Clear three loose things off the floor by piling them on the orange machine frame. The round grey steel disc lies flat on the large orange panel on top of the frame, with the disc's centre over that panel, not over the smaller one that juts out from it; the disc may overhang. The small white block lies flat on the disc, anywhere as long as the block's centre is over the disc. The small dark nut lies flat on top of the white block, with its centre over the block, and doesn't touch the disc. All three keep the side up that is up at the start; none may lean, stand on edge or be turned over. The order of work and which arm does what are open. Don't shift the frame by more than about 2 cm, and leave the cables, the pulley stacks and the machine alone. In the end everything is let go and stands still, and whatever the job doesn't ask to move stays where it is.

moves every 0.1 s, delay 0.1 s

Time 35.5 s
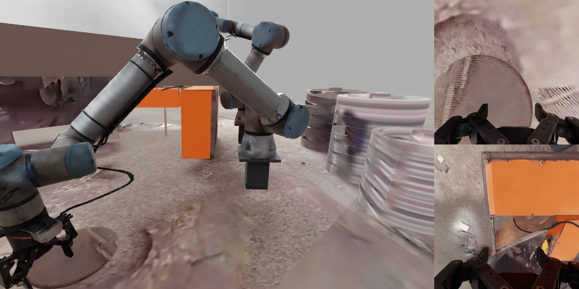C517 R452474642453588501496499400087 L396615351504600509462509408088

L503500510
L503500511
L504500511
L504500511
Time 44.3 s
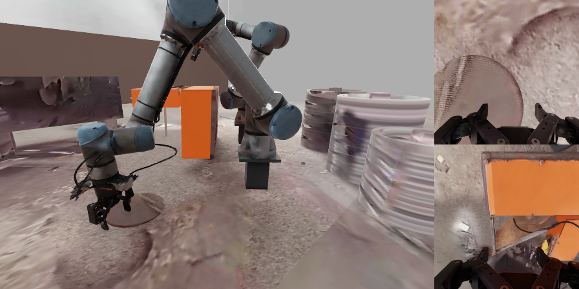C517 R452474642453588501496499400087 L415613398504600509462509408088

hold
L501500502
L502501505
L503502508
L504503511
L505502512
L505502512
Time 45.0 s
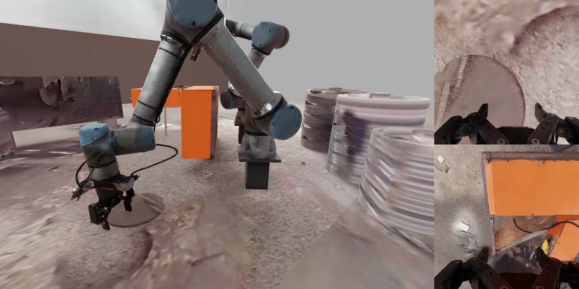C517 R452474642453588501496499400087 L416614399504600509462509408088

L506500515
L507499518
L506499515
L506499517
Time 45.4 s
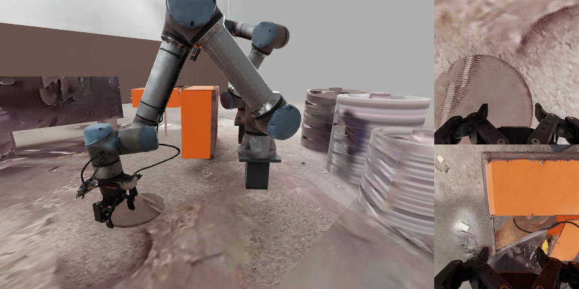C517 R452474642453588501496499400087 L417615403504600508462509408088

L507499518
L508498521
L509498523
L507498518
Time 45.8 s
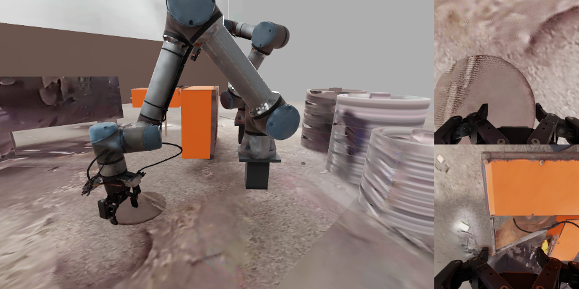C517 R452474642453588501496499400087 L419615406504600508462509408088

L507499519
L507499519
L506499516
L507499518
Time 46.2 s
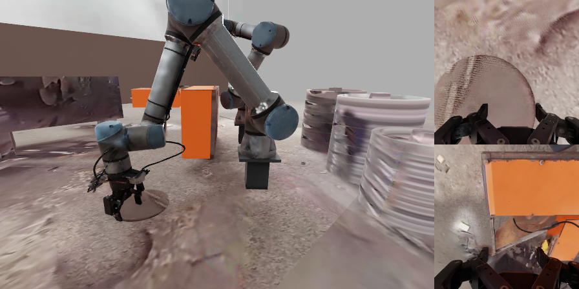C517 R452474642453588501496499400087 L421615411504600508462509408088

L507499519
L508499521
L509498523
L507498518
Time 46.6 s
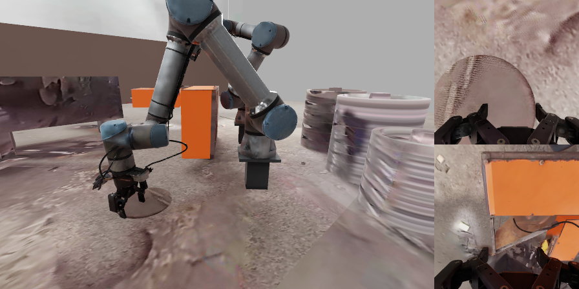C517 R452474642453588501496499400087 L422615415504600508462509408088

L507498519
L507499519
L508499521
L509499523
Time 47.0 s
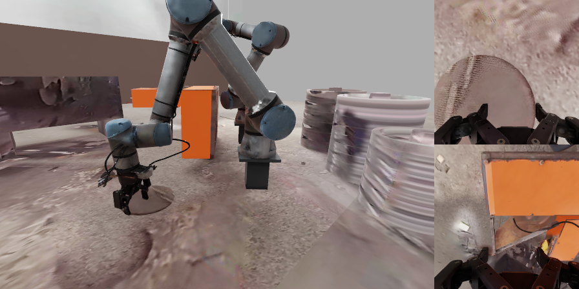C517 R452474642453588501496499400087 L424614419504600508462509408088

L507499518
L508499519
L508499519
L509499521
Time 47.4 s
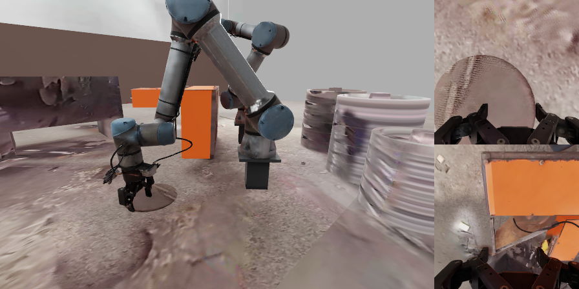C517 R452474642453588501496499400087 L426615424504600508462509408088

L509499523
L507499518
L507499519
L507498519
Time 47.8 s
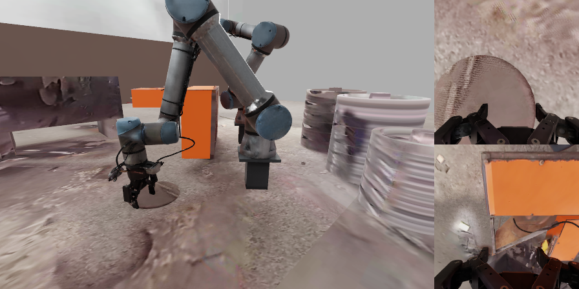C517 R452474642453588501496499400087 L428615428504600508462509408088

L508498521
L509498523
L507499518
L508499519
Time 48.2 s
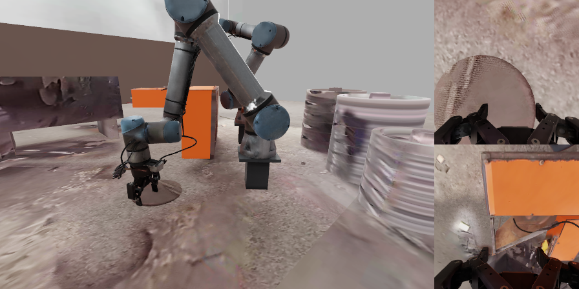C517 R452474642453588501496499400087 L430614433504600508462509408088

L508499519
L506499515
L507499517
L507499518
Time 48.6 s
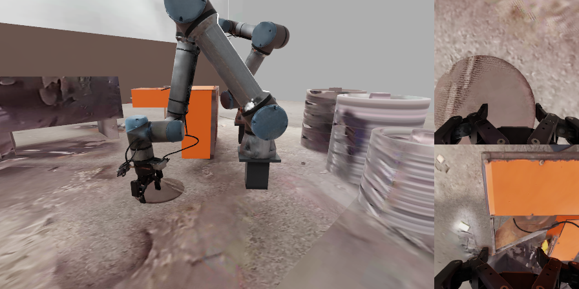C517 R452474642453588501496499400087 L431614437504600508462509408088

L508499521
L509499523
L507499518
L508499519
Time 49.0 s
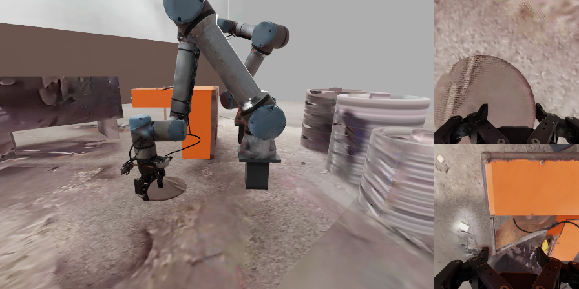C517 R452474642453588501496499400087 L433615441504600508462509408088

L508499519
L509498521
L509498523
L507498518
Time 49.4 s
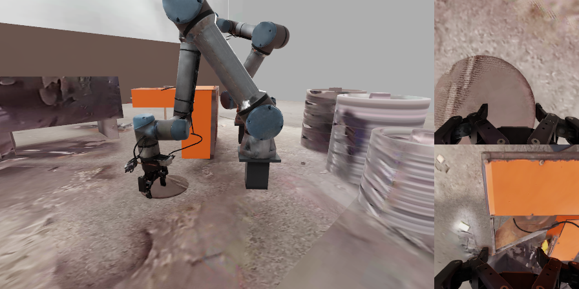C517 R452474642453588501496499400087 L435614445504600508462509408088

L507499519
L508499519
L509499521
L510499523
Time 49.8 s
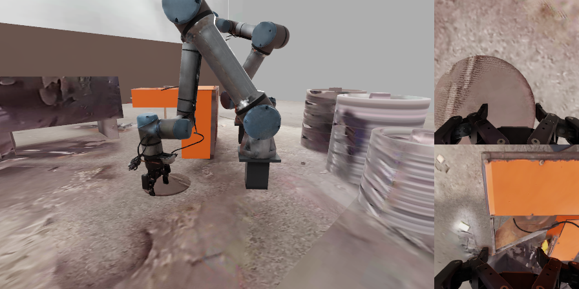C517 R452474642453588501496499400087 L437614450504600508462509408088

L507499518
L507499518
L507499519
L509499521
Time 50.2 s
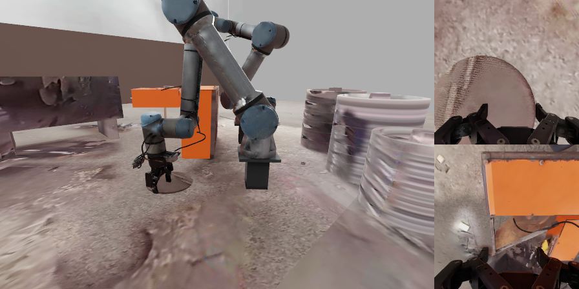C517 R452474642453588501496499400087 L439614454504600508462509408088

L509499523
L508499518
L508498518
L508498519
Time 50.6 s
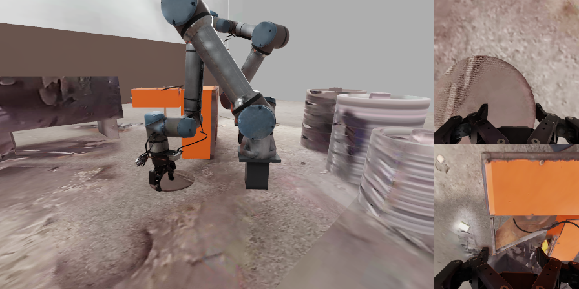C517 R452474642453588501496499400087 L440614459504600508462509408088

L506499515
L507499517
L507499519
L509499521
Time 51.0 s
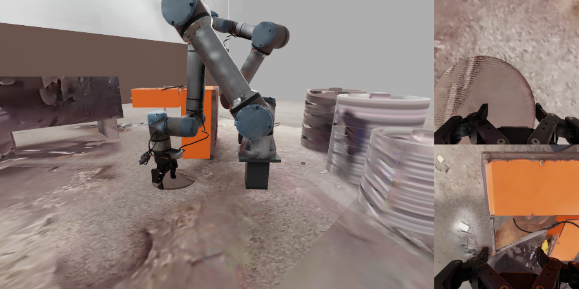C517 R452474642453588501496499400087 L442614462504600508462509408088

L509499522
L508499518
L508499518
L508499519
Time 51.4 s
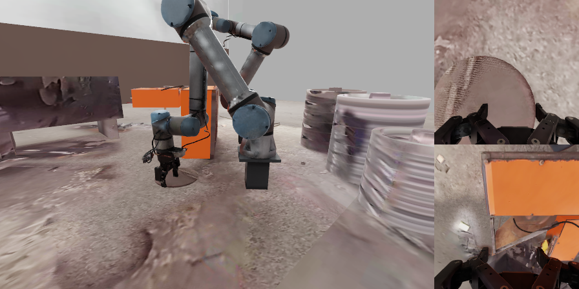C517 R452474642453588501496499400087 L444614467504600508462509408088

L509499521
L509499523
L507499518
L508499518
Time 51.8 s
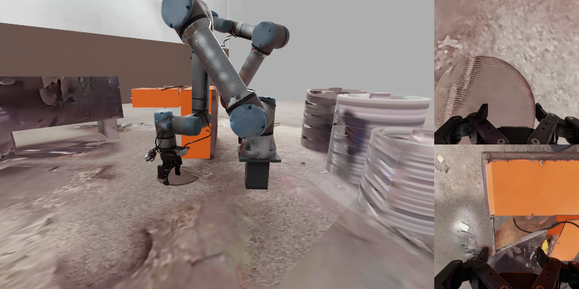C517 R452474642453588501496499400087 L446614471504600508462509408088

L508499519
L509499521
L510499522
L508499518
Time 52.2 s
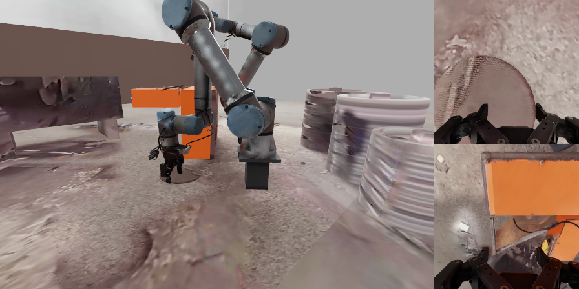C517 R452474642453588501496499400087 L447614476504600508462509408088

L508499518
L508499519
L507499515
L507499517
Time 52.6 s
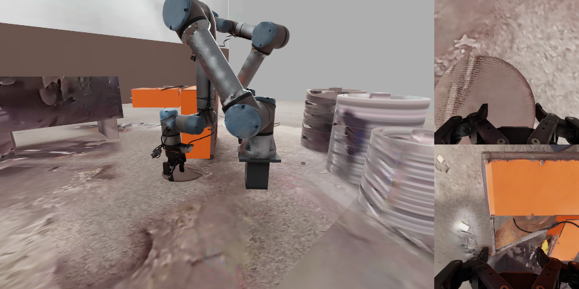C517 R452474642453588501496499400087 L449614480504600508462509408088

L508499517
L507500515
L507500515
L507500515
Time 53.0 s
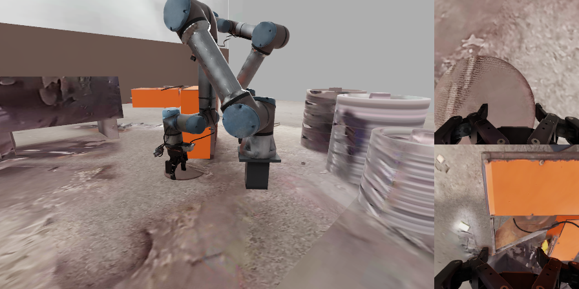C517 R452474642453588501496499400087 L451614484504600508462509408088

L507500515
L507500515
L507499514
L506499513
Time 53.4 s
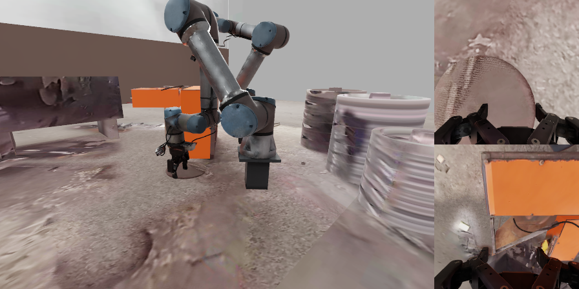C517 R452474642453588501496499400087 L452614487504600508462509408088

L506499513
L505499510
L504499509
L504500508
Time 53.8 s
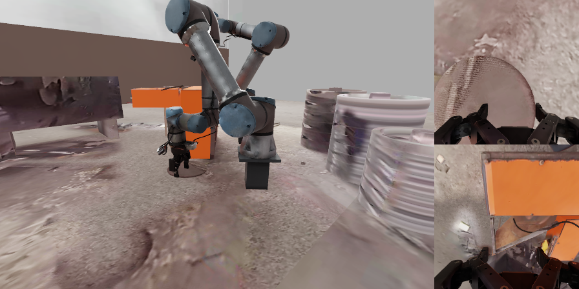C517 R452474642453588501496499400087 L453614490504600508462509408088

L504500508
L504500508
L504500508
L504500507
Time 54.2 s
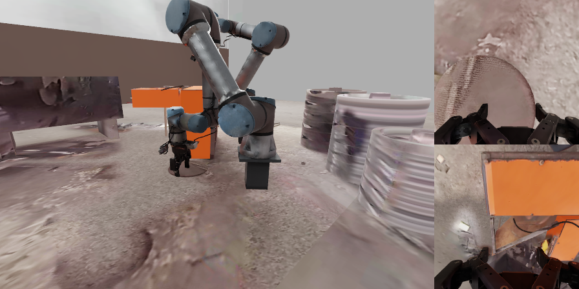C517 R452474642453588501496499400087 L454614492504600508462509408088

L503499506
L503499505
L503499505
L503499505
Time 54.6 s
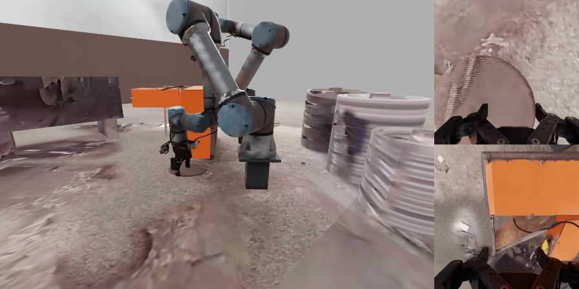C517 R452474642453588501496499400087 L454614493504600508462509408088

L502499505
L502499505
L502499505
L502499505
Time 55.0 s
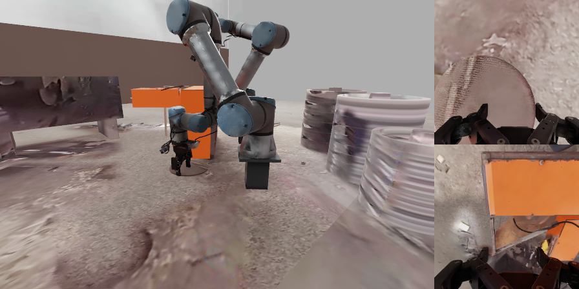C517 R452474642453588501496499400087 L455614494504600508462509408088

L502499505
L502499505
L503499505
L503499505
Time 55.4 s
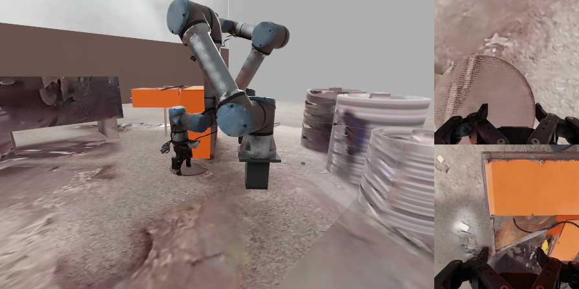C517 R452474642453588501496499400087 L455614495504600508462509408088

L502499504
L502500503
L501500502
L501500502
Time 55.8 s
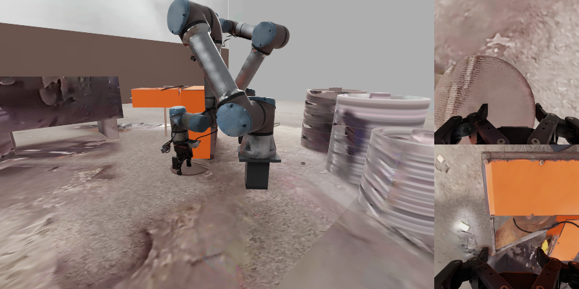C517 R452474642453588501496499400087 L456614496504600508462509408088

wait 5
L501499500500497500500
L501498499500494500500
L501498498501491500500
L502497497501490500500
L501497497502488500500
L501497497502485500500
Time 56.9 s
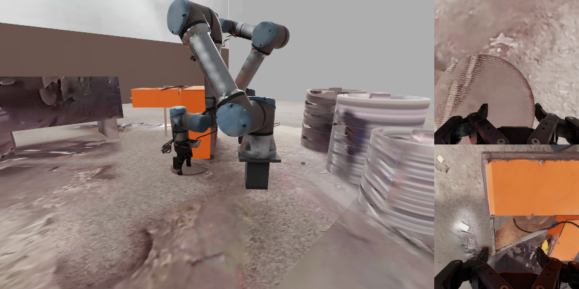C517 R452474642453588501496499400087 L456614495503600509467509406088

L501497498502486500500
L501498497502484500500
L501499497502482500500
L502499497502480500500
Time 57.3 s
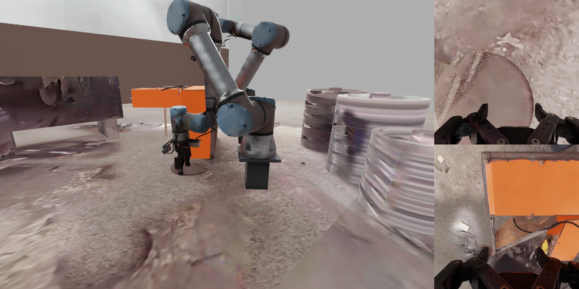C517 R452474642453588501496499400087 L456613495502599511479511403088

L502499497502478499500
L502500497502478499500
L502501498503477499500
L502501499502483500500
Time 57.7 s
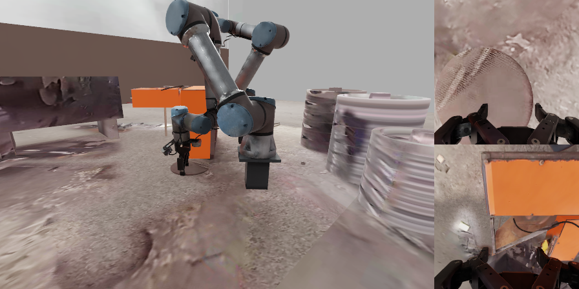C517 R452474642453588501496499400087 L456613494500599512496512401088

L502501499502488500500
L501500500501493500500
L501500500501497500500
hold
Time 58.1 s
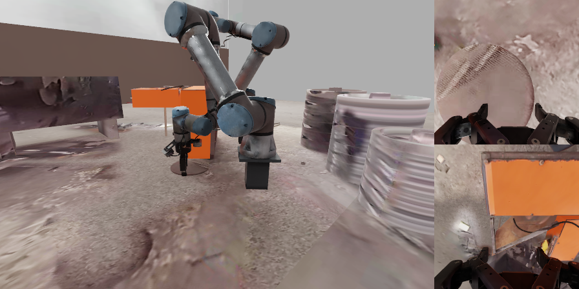C517 R452474642453588501496499400087 L456614494499599514508514401088

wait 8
L500501500
hold
hold
hold
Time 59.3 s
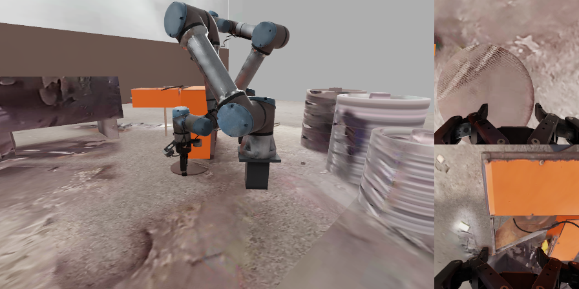C517 R452474642453588501496499400087 L456614494499599514508514401088

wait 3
L500499500
hold
L500499501
L500499503
L500499504
L500499506
L499499506
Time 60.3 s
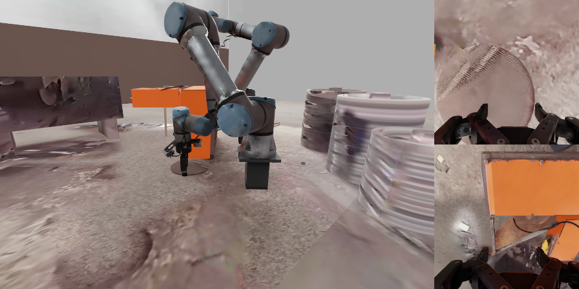C517 R452474642453588501496499400087 L457614494499599514508514401088

L499499505
L499499505
L499499506
L499499506
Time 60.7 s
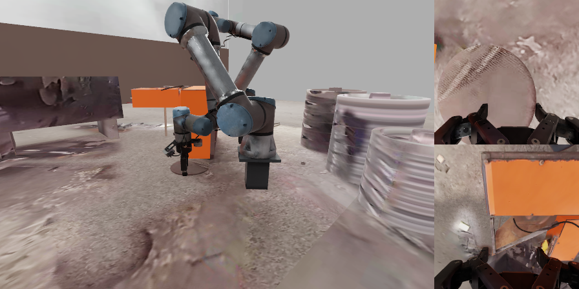C517 R452474642453588501496499400087 L457614495499599514508514401088

L499499506
L499499506
L499499506
L499499506
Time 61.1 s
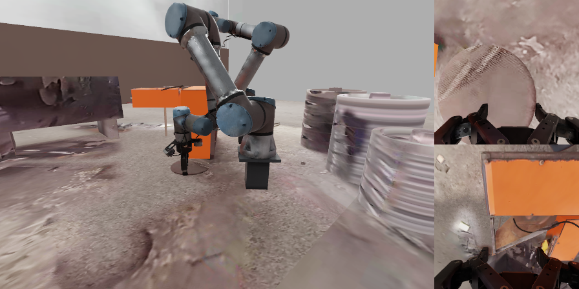C517 R452474642453588501496499400087 L457614496499599514508514401088

L499499506
L499499505
L499499506
L499499506
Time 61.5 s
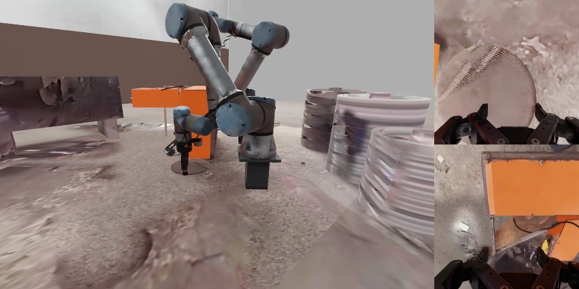C517 R452474642453588501496499400087 L457614497499599514508514401088

L499499506
L499499505
L499499504
L499499503
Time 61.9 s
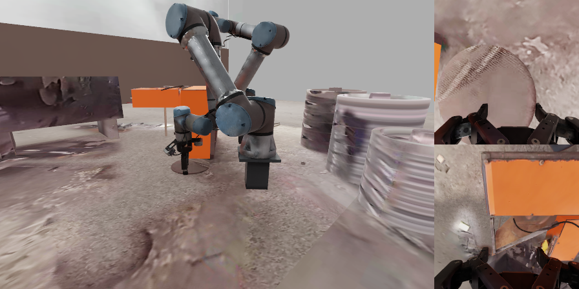C517 R452474642453588501496499400087 L457614498499599514508514401088

L499499502
L499499502
L499499501
hold
hold
L499499502
L499499502
L499499502
L499500502
hold
hold
hold
hold
L500500502
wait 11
L499500501
L499501502
L500501502
L500501501
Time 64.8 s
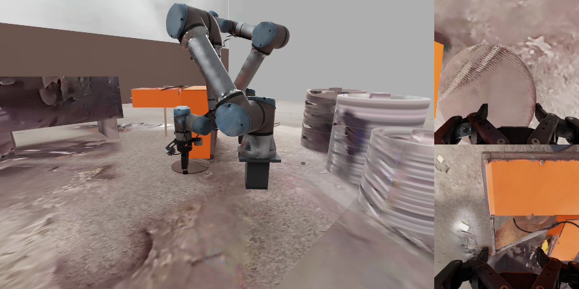C517 R452474642453588501496499400087 L457614499499599514508514401088

hold
hold
hold
L500500501
hold
hold
hold
hold
hold
L500500501
L500500502
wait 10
L500500502
hold
hold
hold
hold
hold
hold
hold
hold
hold
L500499502
L500499502
L500499502
L500499502
L500499502
L500499502
L500499502
L499499502
L499499502
L499499502
L499499503
L499499503
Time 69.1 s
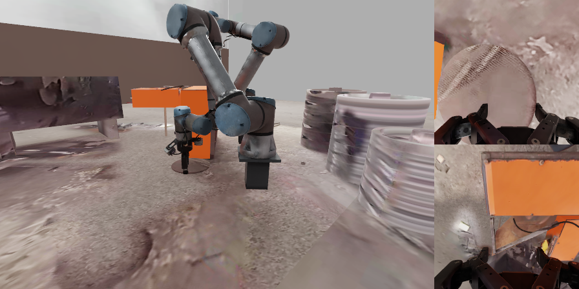C517 R452474642453588501496499400087 L457614500499599514509514401088

L499499503
L499499503
L499499503
L500499503
L500499503
L499499503
L499499503
L499499503
L499498503500500500500
L499498503
L500497503499500500500
L499496504498500500500
L499496504498500499500
L499496504499500497500
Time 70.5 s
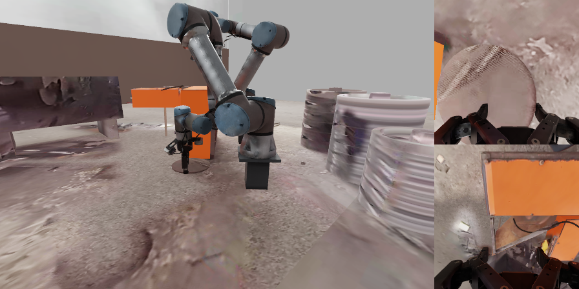C517 R452474642453588501496499400087 L457614500499599512509512401088

L499496504499500496500
L499496504500500494500
L499496504500500494500
L499496504501500493500
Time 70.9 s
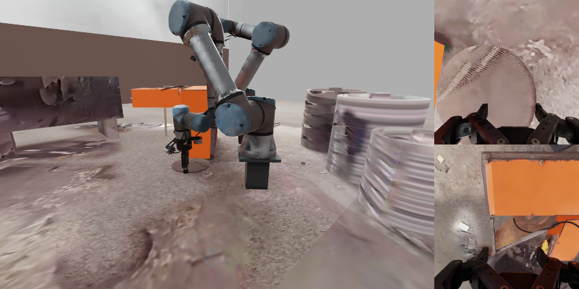C517 R452474642453588501496499400087 L457613500503599510509510401088

L499497504501501493500
L499497504501501493500
L499497504501501495500
L499497504501500497500
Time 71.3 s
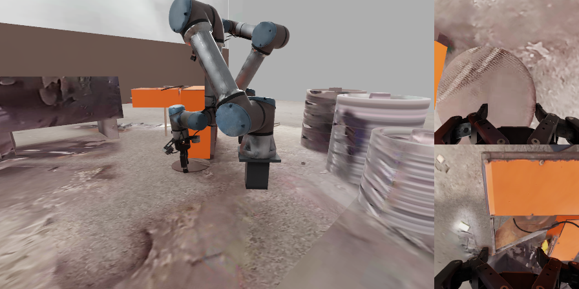C517 R452474642453588501496499400087 L457613500508599510509509401088

L499498504
L499498504
L499498504
L498498504
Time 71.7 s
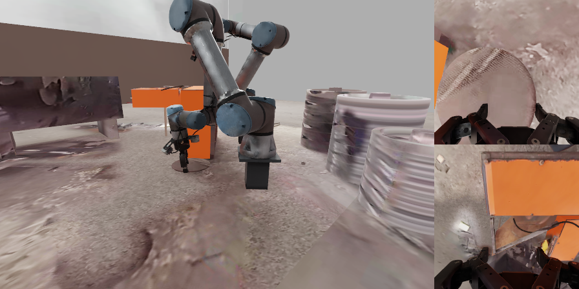C517 R452474642453588501496499400087 L458613500510599510510509401088

L498498504
L498498504
L498498504501500498500
L499498504501500496500
L499497504501500495500
L499497504501499494500
L499497504501499494500
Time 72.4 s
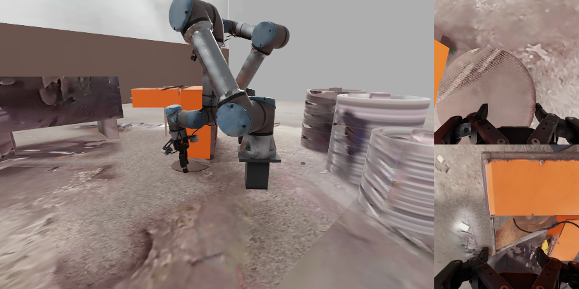C517 R452474642453588501496499400087 L458613500513599509510508401088

L499497504501499493500
L499497504501499493500
L499496504501499493500
L499496504501499493500
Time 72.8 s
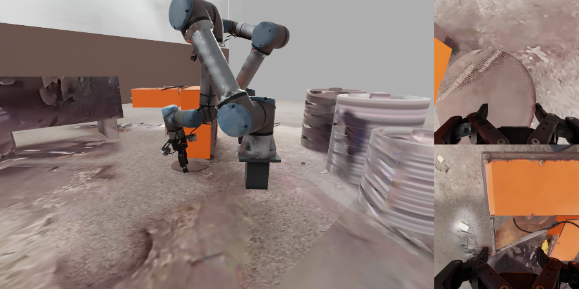C517 R452474642453588501496499400087 L458612500519598509511507401088

L499496504501499493500
L499496504501500493500
L499496504501500493500
L499496504502500493500
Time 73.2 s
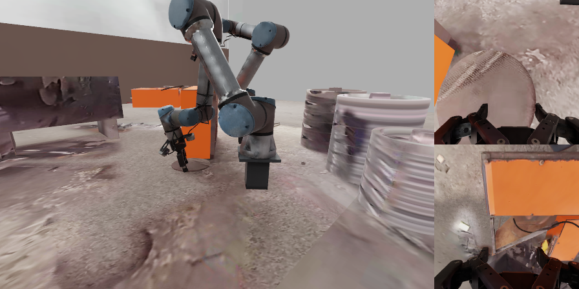C517 R452474642453588501496499400087 L458612500524597509513506401088

L499496504502499494500
L499496504502499494500
L499496504502499494500
L499496504503500494500
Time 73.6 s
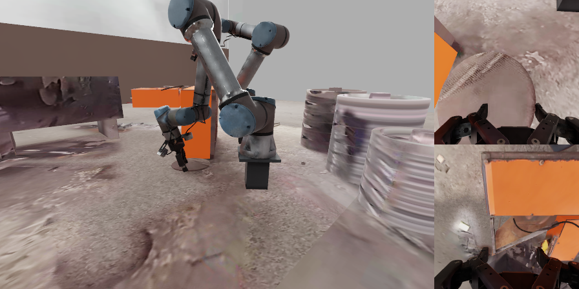C517 R452474642453588501496499400087 L458611500530595510513506401088

L499496504503500494500
L500496504504500494500
L500496504504500495500
L500496504505500495500
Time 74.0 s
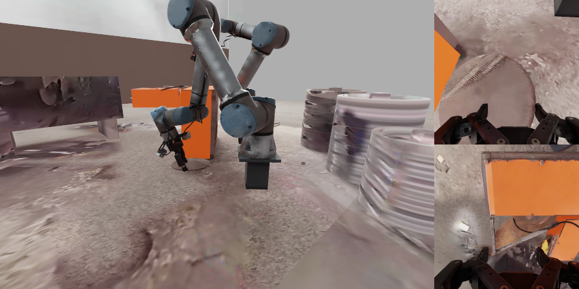C517 R452474642453588501496499400087 L458611500534593511514507401088

L500496504505500495500
L500496504505501495500
L500496504505501495500
L500497503504501497500
